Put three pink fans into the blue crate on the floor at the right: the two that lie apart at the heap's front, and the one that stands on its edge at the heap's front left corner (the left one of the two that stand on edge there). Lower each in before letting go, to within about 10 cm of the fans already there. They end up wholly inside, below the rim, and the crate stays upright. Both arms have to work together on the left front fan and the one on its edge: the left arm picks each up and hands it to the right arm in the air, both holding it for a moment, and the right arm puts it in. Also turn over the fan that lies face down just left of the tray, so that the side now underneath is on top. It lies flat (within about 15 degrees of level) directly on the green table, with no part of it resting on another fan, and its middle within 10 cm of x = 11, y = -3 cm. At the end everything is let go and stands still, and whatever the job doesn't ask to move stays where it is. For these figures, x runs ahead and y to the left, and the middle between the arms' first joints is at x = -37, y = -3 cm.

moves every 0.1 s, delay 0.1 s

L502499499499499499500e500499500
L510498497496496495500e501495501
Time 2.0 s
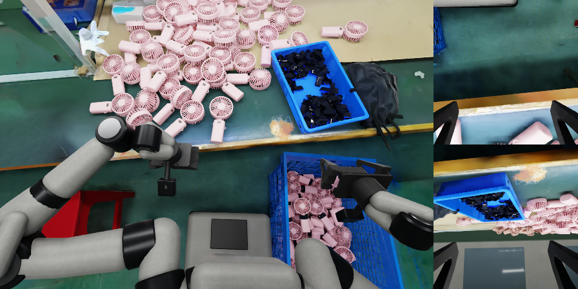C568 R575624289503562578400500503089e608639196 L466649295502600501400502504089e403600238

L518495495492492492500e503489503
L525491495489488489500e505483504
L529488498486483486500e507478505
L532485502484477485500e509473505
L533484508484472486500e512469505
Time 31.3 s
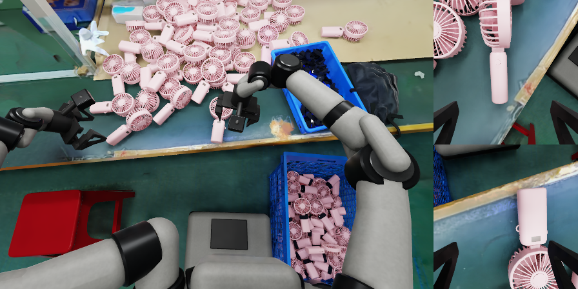C568 R508647331488598483402492518088e567586273 L403638321535590527561500421089e416567227

R474482509508496493500e460482496
R481488506507497494500e470487495
R488494502504498496500e482493497
R494498500e492498499
hold
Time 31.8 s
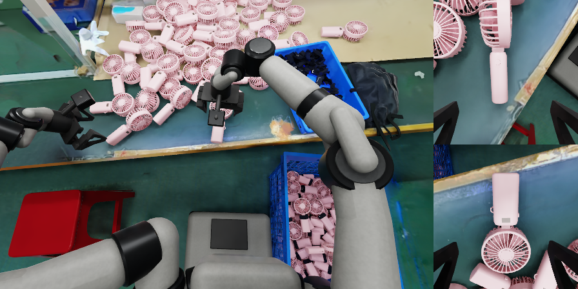C568 R498640335499600494401500513088e551579272 L403638321535590527561500421089e416567227

R501502500
R502502500
R501502500
R501502500
R501502500
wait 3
R500507500500500500478
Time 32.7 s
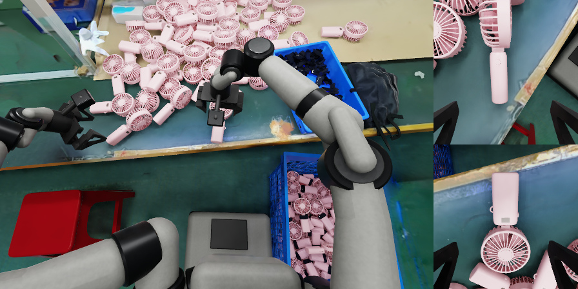C568 R498640335499600494401500513088e551579272 L403638321535590527561500421089e416567227

R500514499501500500478
R498521499501500500489
R496526498
R496528498501501501500
R496530496
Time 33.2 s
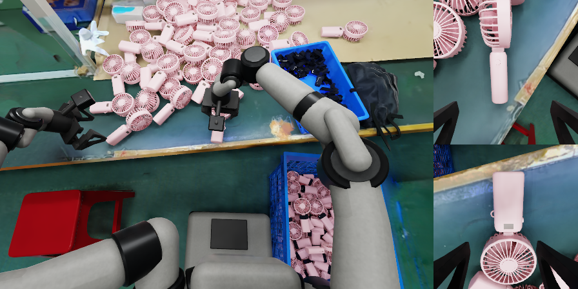C568 R499649335500600495401501513065e551580273 L403638321535590527561500421089e416567227

R496528497
R498528499
R497524498
R496520497
R496515498
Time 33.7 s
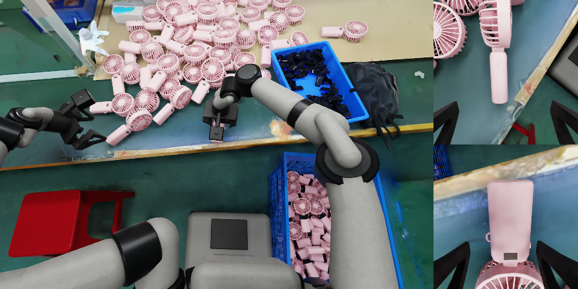C568 R499662334500600495401501514065e552584275 L403638321535590527561500421089e416567227

R496514498
R496510499
R496508499
R497505500500501501460
R498503500500501501460
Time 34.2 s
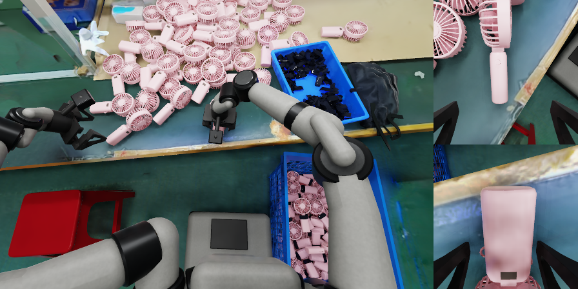C568 R498666334500600495401501513058e551586276 L403638321535590527561500421089e416567227

R498501500500500501460
R499501500500500501460
R498501499500500501460
R498501500500500501460
R498487498
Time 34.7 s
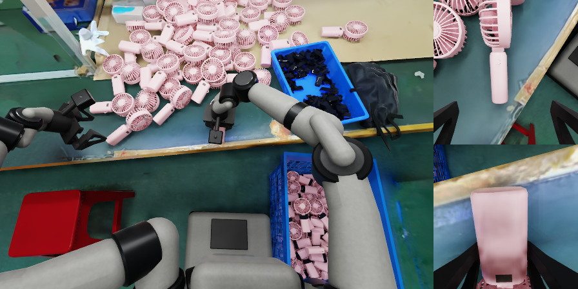C568 R498666334500600495401501514044e552586275 L403638321535590527561500421089e416567227

R499474497
R504460492502503501490
R508449491504507503490
R516464489505512505490
R524485489505515506490
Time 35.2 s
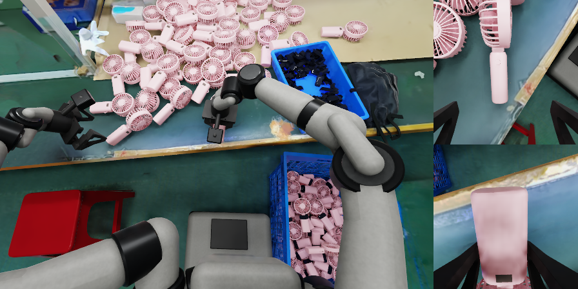C568 R498653329496600497402497519044e557578270 L403638321535590527561500421089e416567227

R525496487505516507490
R523497487506517508490
R521494487506517509490
R521495487506516509490
R522497488505516509490e518485469
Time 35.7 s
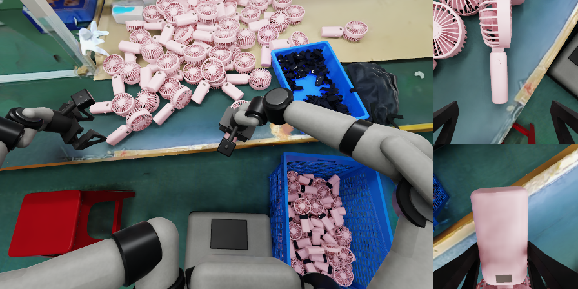C568 R509654321484598507413482545044e570567256 L403638321535590527561500421089e416567227

R522497487505516509490e517487470
R521496488505516508490
R520496488504516509490
R521498488503515510490
R522499488503515510490
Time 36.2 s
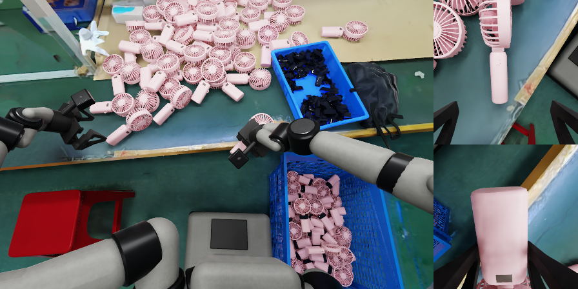C568 R520655313473594519432467566044e579563242 L403638321535590527561500421089e416567227

R522499488502515510490
R521498488502514510490
R522499489502513510490
R522499489501513511490
R523500490500513512490e526515471
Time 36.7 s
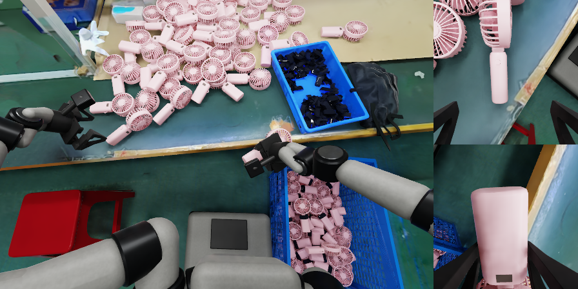C568 R531658305464589529456457579044e588565229 L403638321535590527561500421089e416567227

R522500490500513512490e527518470
R523503489499513512490
R523503489499512512490
R523504488498510514490
R521503489498509514490e516519472
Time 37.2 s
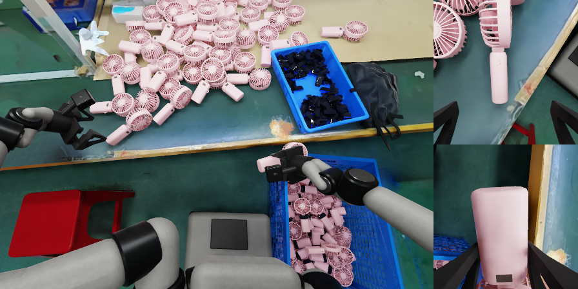C568 R542659299453581536483452586044e598572215 L403638321535590527561500421089e416567227

R523504490497510514490e514519474
R525505490496510515490
R523506489495507516490
R527508490494508515490
R527509490493507516490
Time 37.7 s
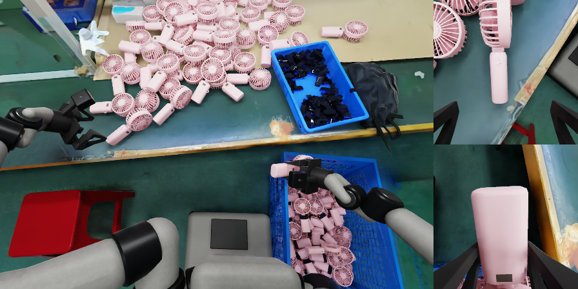C568 R553662294439568540509455589044e602579205 L403638321535590527561500421089e416567227

R524508490493506517490
R525509491493506517490
R523507492494505516490
R515506494496503510490
R511504496497502508490e506506504
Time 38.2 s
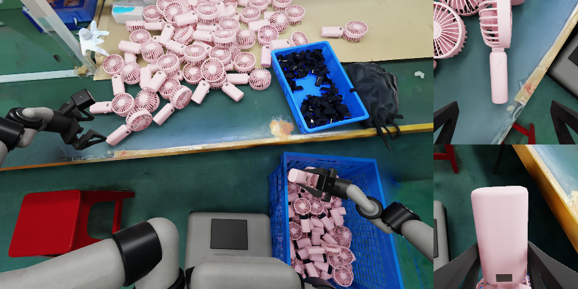C568 R565666288426553541529470591044e604582207 L403638321535590527561500421089e416567227

R510501497497502509490e506507505
R512505494496502509490
R510506492496501508490
R508502498499502505490
R503500499499500504490
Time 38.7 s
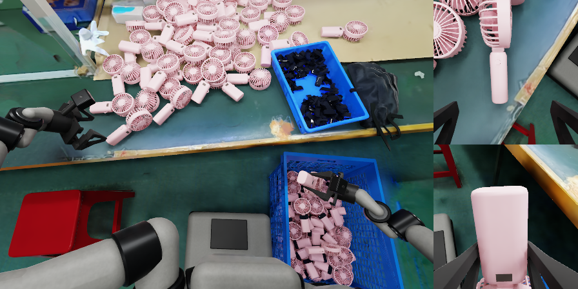C568 R570668286420544541535478591044e606584210 L403638321535590527561500421089e416567227

R505499500499500504490
R507500499499501505490
R506500500499501505490
R504500501499500504490
R502498502
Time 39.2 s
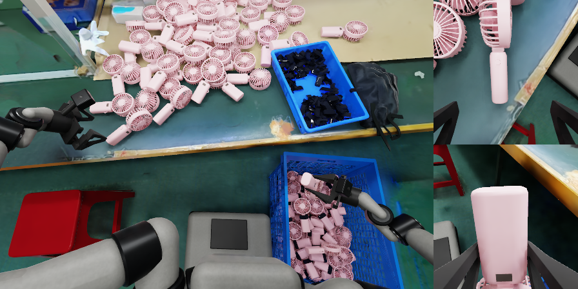C568 R573669285418539542539484591044e607586212 L403638321535590527561500421089e416567227

R501496503
R500496503
R500496503
R501496503
R501496503
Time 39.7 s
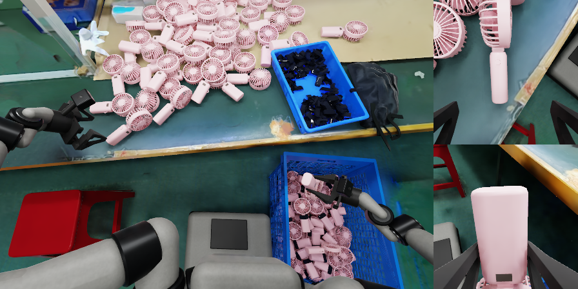C568 R573669285417538541539485591044e607586213 L403638321535590527561500421089e416567227

R500497502
hold
hold
R501501502e500501502
R503506505500499498490e501503506
R506515510498499495490e503506512
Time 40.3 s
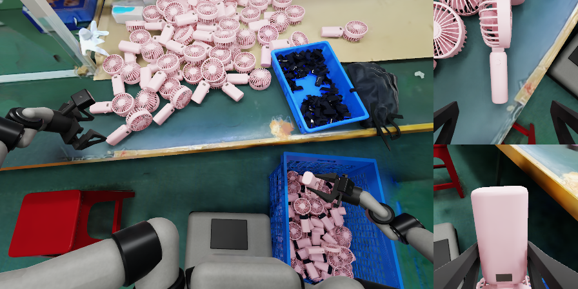C568 R573669286417538541538484591044e607587214 L403638321535590527561500421089e416567227

R509525515497499492490e504510518
R511534519497499491490e505515524
R513540523497500490490e505520528
R514547526497500489490e505525530
R515552529498501488490e504531530
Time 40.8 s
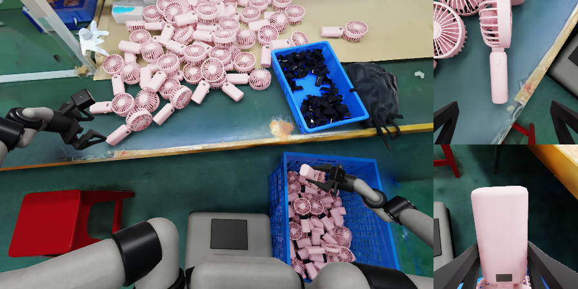C568 R579682297423551538533481592044e610594224 L403638321535590527561500421089e416567227

R516556532498503489490e503537529
R516562529498505489490e502543527
R518566528498507489490e500548523
R520569524498509490490e498552518
R523572518499511490490e496555513
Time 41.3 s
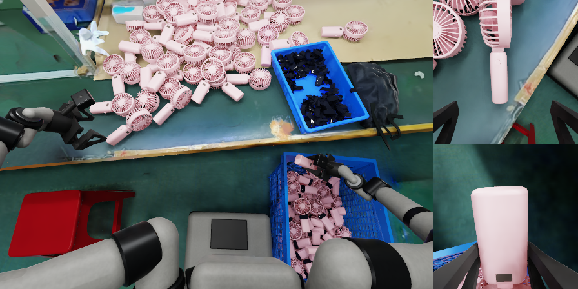C568 R590709315438566543536475590044e611613237 L403638321535590527561500421089e416567227

R527575508498514490490e493556506
R529575498496516491490e491555500
R533574488496517491490e489553495
R536572477495518491490e488550490
R536570465493518491490e487546486
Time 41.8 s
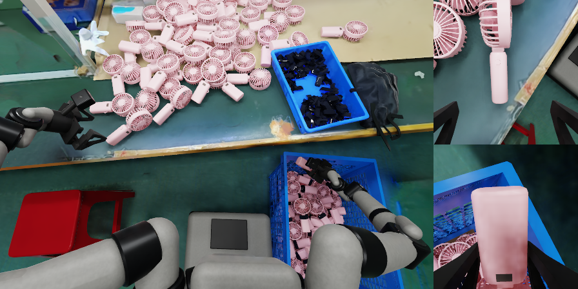C568 R606742319463576554554470579044e607639239 L403638321535590527561500421089e416567227

R533565457492517491490e487540484
R530557453493516492490e487535483
R527548452493514493490e488529484
R522539456493511494490e490522486
R517528465495509495490e492516489
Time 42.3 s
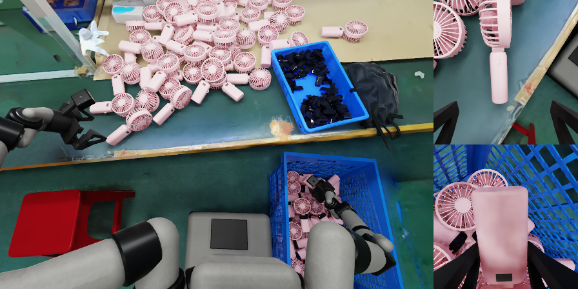C568 R622770299489585551570471565044e602657232 L403638321535590527561500421089e416567227

R509517478497505496490e495509493
R504506491499502498490e498503497
R503500500
R504499502
R504499501
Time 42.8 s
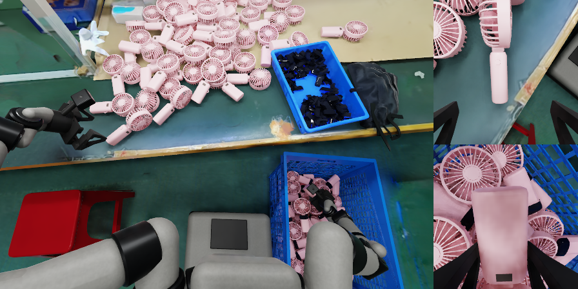C568 R625777291494588548573472562044e599661229 L403638321535590527561500421089e416567227

R503499501
R502499501
hold
hold
hold
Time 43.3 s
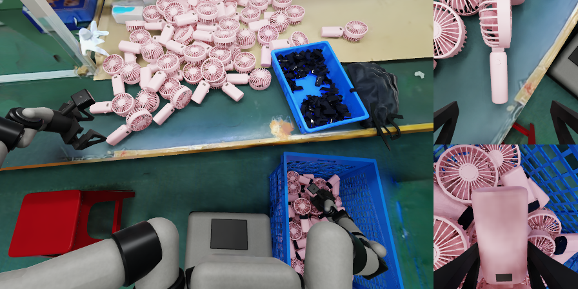C568 R625776291495587548574471561044e599661229 L403638321535590527561500421089e416567227

hold
R501500500500500499535
R501500500500500499535
R500500500500500500530
R500501499499499500510
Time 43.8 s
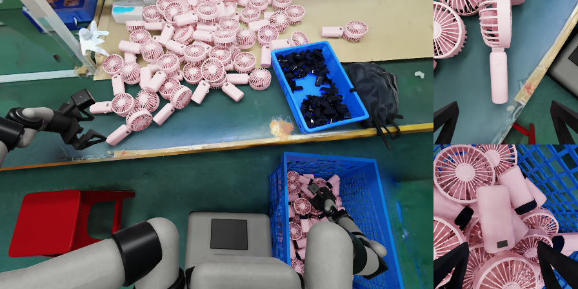C568 R626776291496587549574470561072e599661229 L403638321535590527561500421089e416567227

R499501498
hold
hold
R501487496499500500513
R500473494500500500513
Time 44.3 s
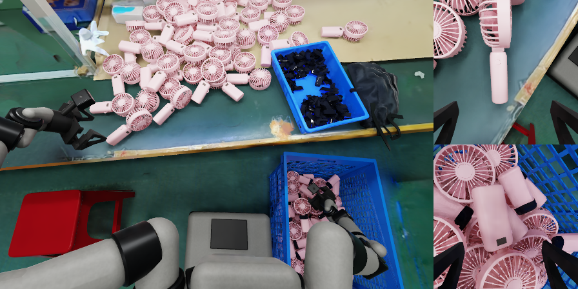C568 R625776291495588548573471562079e601658229 L403638321535590527561500421089e416567227

R504453495501500500507
R506444493
R499441497500497501500
R492441504501496504500
R482444507501495506500
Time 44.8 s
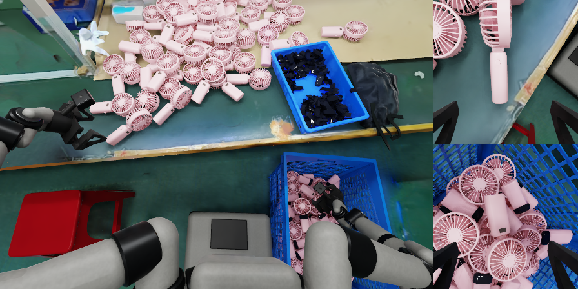C568 R621753288490588547573474564088e613635225 L403638321535590527561500421089e416567227

R474447509501493508500
R469449510501492510500
R469450510501493510500
R468451509500493509500
R466451509500492510500
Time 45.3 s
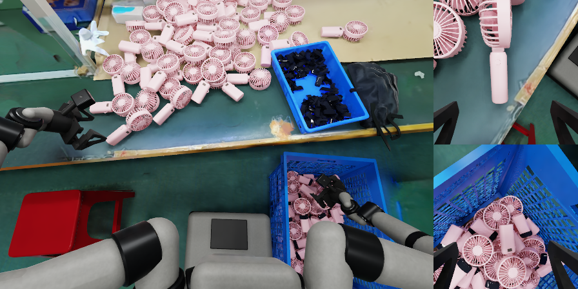C568 R607728292472585545568484571088e616612225 L403638321535590527561500421089e416567227

R466450509501492510500
R467451507501492510500
R466451506501492510500
R466451506502492510500
R465451506502492510500
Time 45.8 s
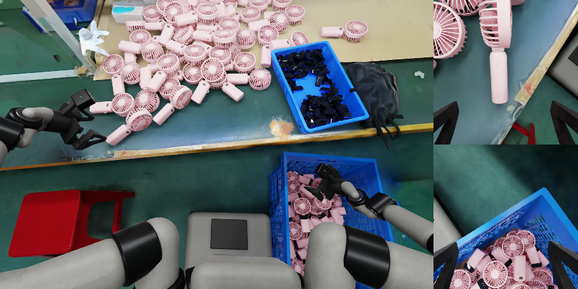C568 R590704297451577541559495580088e614596223 L403638321535590527561500421089e416567227

R465452505501492510500
R464452505501492510500
R464452505502491510500
R463451505503491510500
R463451505503491510500
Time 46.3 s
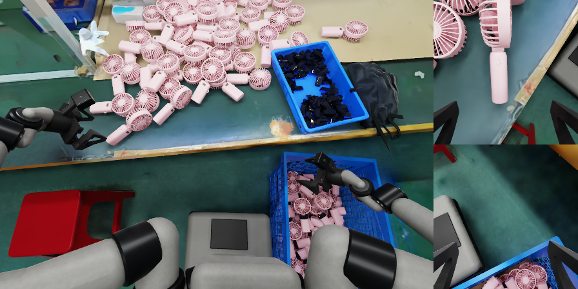C568 R572680299433566534548503588088e611585219 L403638321535590527561500421089e416567227

R463450505503491510500
R463450505503490510500
R463451508503491510500
R464452511502491510500
R463453514501491511500
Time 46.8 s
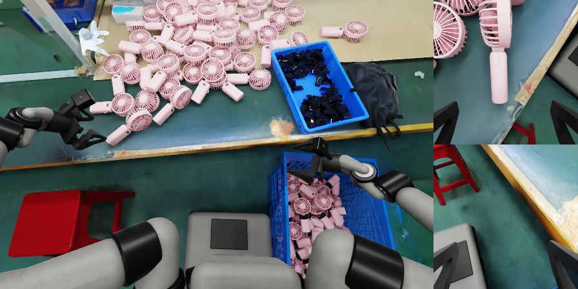C568 R555656303419552526533506594088e609581217 L403638321535590527561500421089e416567227

R463453516501491512500
R463454518501492511500
R465454519501492511500
R467453521501492511500
R467455521501492511500
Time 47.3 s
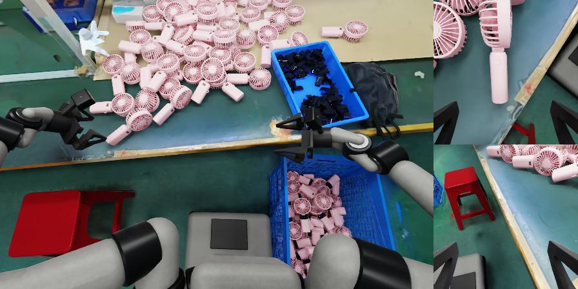C568 R538633312407535514518510598088e612588224 L403638321535590527561500421089e416567227

R465454521500492512500
R466454521500492512500e493522537
R466453521501492512500e488518540
R465451521501492511500
R464450521501492512500
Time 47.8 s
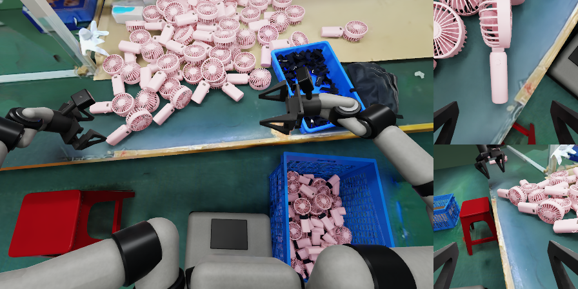C568 R523612324402517503505512599088e611600241 L403638321535590527561500421089e416567227

R465452521500492512500
R470460517500493510500
R475466513501494508500
R486480505501496504500
R495491501
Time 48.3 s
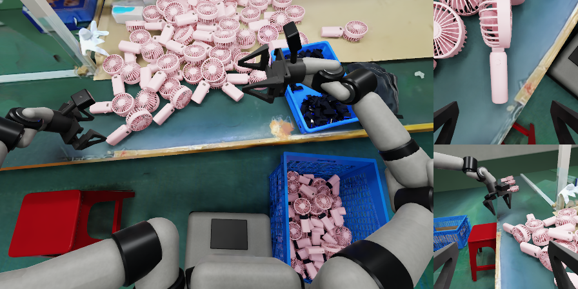C568 R509594334400502493493511599088e602606258 L403638321535590527561500421089e416567227

R500497499
R500498500
R500498500
R501498500
R501498500
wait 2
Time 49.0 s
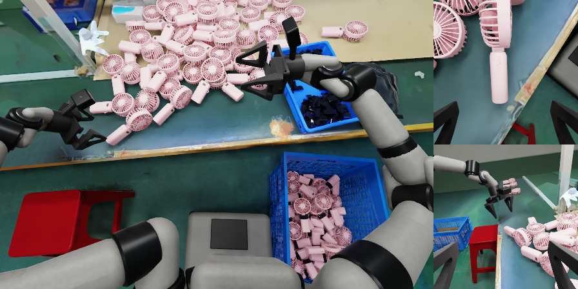C568 R509592334400501492492511599088e601606260 L403638321535590527561500421089e416567227

hold
L499507501500500499460
L497514501500500499460
L495523501500499499472
L496531502500499498493
L499533503
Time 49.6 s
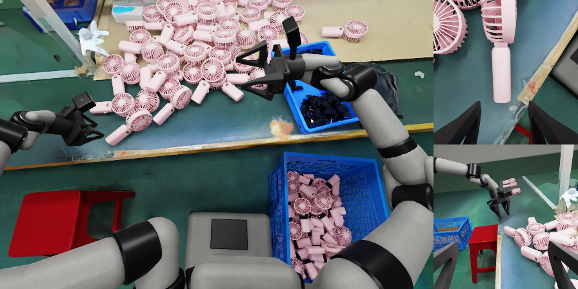C568 R509592334400501492492511599088e601606260 L401643321535590528562500421046e415569228

L501532505500499499500
L505530507
L509530508
L510525507
L510522505
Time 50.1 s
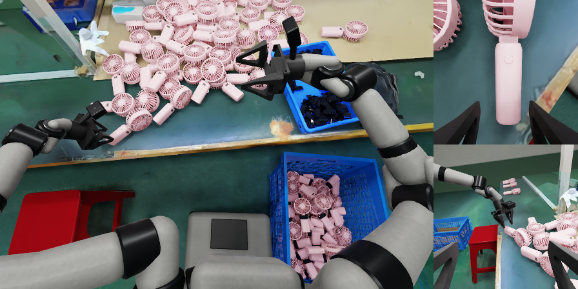C568 R509592334400501492492511599088e601606260 L402657324535589528563500422047e411576232

L507517504
L506514504
L505511502
L505508502
L503505501501500499460
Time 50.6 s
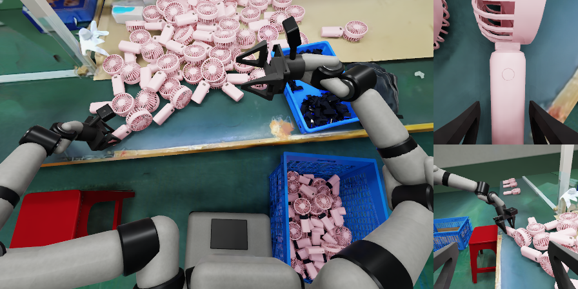C568 R509592334400501492492511599088e601606260 L404663326536589528563499422047e409580234

L503503501501500499460
L502502501500500499467
L502502501500500500473
L503502500500500499473
L502502500500500499473
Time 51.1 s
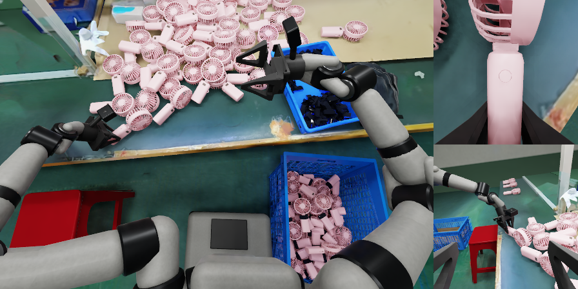C568 R509592334400501492492511599088e601606260 L404664326536589528563500422028e409580234

L507495496
L511489490
L510479488
L503467493
L508453498502502499490
L516446497503504497490
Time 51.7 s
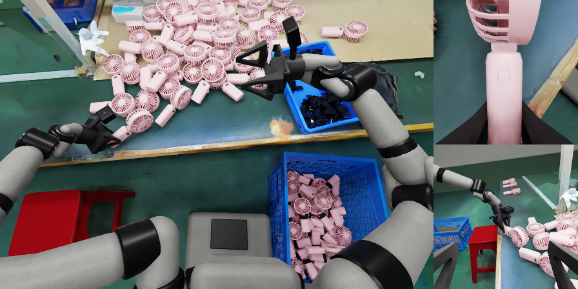C568 R509592334400501492492511599088e601606260 L408657322537589528563498423028e412574231

L524462499503505495490
L525480502503505494490
L528492502502505493490
L530494503501506492490
L530492504502506492490
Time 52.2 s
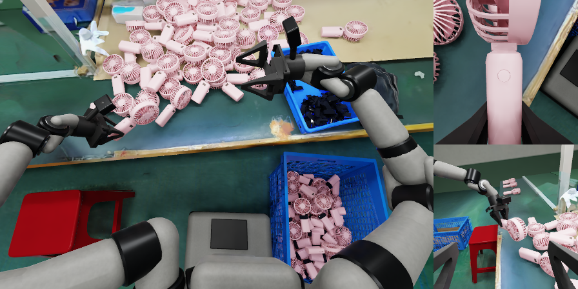C568 R509592334400501492492511599088e601606260 L418645322546584528557496418028e416568227

L530490505503506492490
L530490504503506492490
L530489505503506491490
L530487504503506492490
L529487504503507492490
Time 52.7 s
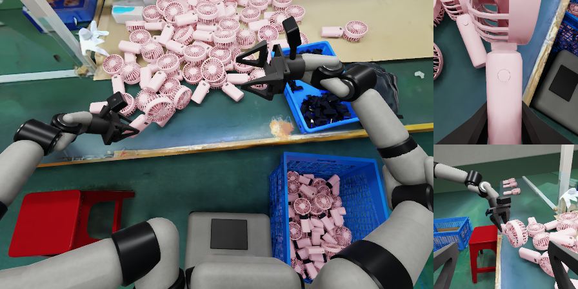C568 R509592334400501492492511599088e601606260 L432642323559576526549491413028e414571227

L529485504503507492490
L528485504502506491490
L528484503502506491490
L527484503502506492490
L533480503503508490490
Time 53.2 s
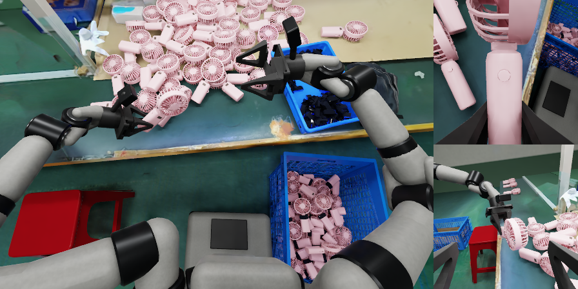C568 R509592334400501492492511599088e601606260 L445636326571566523539489409028e411575229

L539475504503509488490
L544471504503510486490
L547470504504511485490
L548470504504511484490
L538477501502510486490
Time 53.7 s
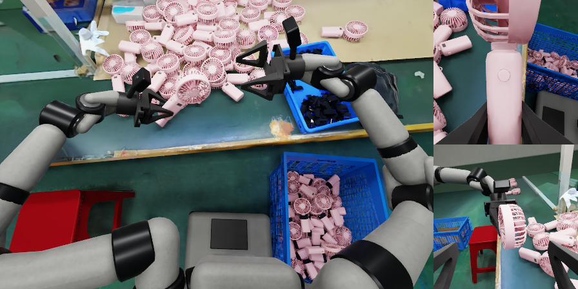C568 R509592334400501492492511599088e601606260 L466621329586549515522491403028e407586233

L528485500500507488490
L526489502499507490490e499554525
L534472504505509489490e506535528
L522466501508506493490
L506486500503502498490
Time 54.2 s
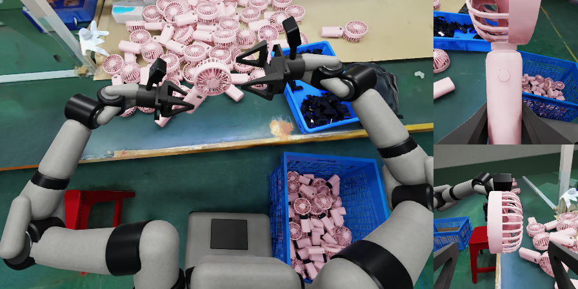C568 R509592334400501492492511599088e601606260 L481614329595532504508489401028e403611244

hold
hold
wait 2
R494499499500500501487
R488499498500500501487
R479498497500500502493
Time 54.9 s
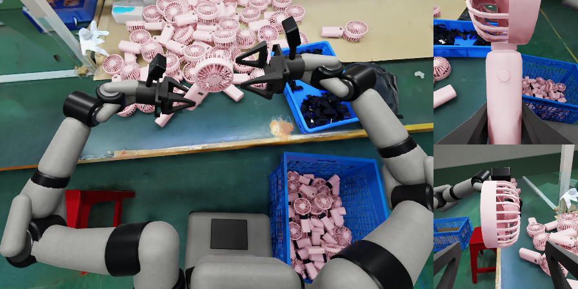C568 R508592334400501492492511599079e600606260 L481612329595531504508490401028e404611244

R477497497
R481500495500500501500
R485499496500500502500
R486500497
R485500497
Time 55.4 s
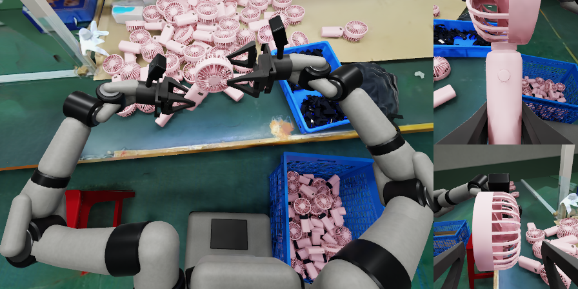C568 R501591334400499493493510599075e598607263 L481612329595531504508490401028e404611244

R486500497
R490499497
R492500497500500501500
R492501498
R490501497
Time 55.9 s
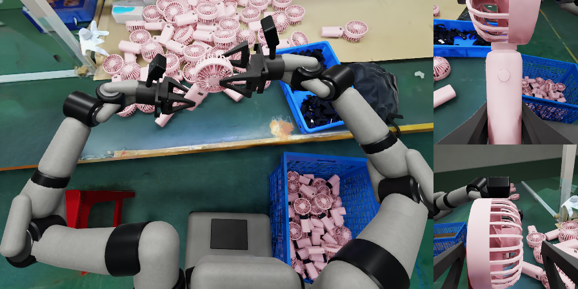C568 R497590334400498493493510599075e596608264 L481612329595531504508490401028e404611244

R489501497499500501500
R492500497
R494500497500500501460
R496500498500500501460
R497500498500500501460
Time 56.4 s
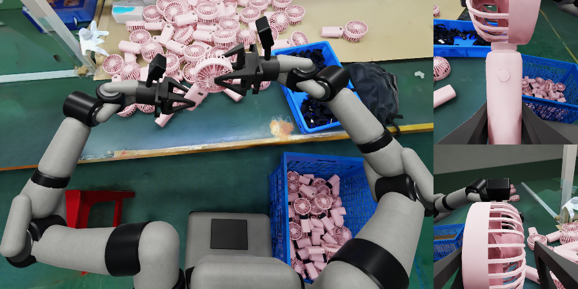C568 R494590334400497493493510599054e595609265 L481612329595531504508490401028e404611244

R498501499500500501460 L502500498
R499501500500500501460 L502500498
R499500501500501500460 L502500499
L502500499
hold
